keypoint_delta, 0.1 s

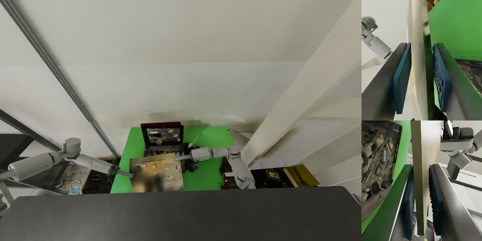R -31 660 297, -98 18 -8, -16 -95 -26, 10. L -269 671 212, 94 28 -22, -21 94 28, 17. Base. Camera 772, -1 75 66, 100 1 0

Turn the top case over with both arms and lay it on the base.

R503507527508519499504528504 L507508528495504496496517503
